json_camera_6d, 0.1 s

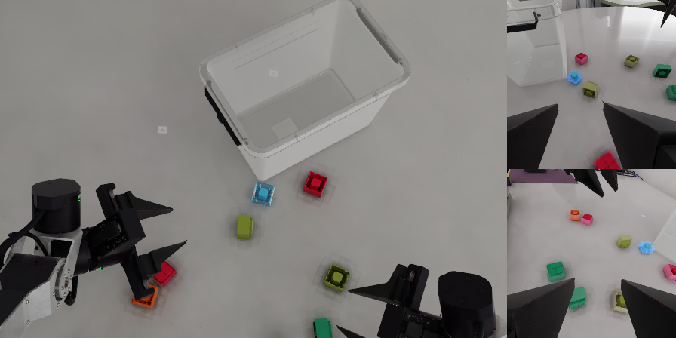R 135 197 818, -70 -10 71, 34 -92 21, 51. L -120 87 867, 73 -14 67, 40 89 -24, 51. Camera 946, 0 -40 -92
{"right": {"position": [0.135, 0.197, 0.818], "rotation": [-0.627, -0.384, -0.677, 0.338, -0.918, 0.208], "gripper": 0.051}, "left": {"position": [-0.120, 0.087, 0.867], "rotation": [0.561, -0.440, -0.701, 0.395, 0.887, -0.241], "gripper": 0.051}}

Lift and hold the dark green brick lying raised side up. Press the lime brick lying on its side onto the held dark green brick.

{"right": {"position": [0.113, 0.218, 0.829], "rotation": [-0.693, -0.330, -0.641, 0.179, -0.940, 0.291], "gripper": 0.050}, "left": {"position": [-0.095, 0.076, 0.886], "rotation": [0.623, -0.390, -0.678, 0.240, 0.920, -0.309], "gripper": 0.050}}
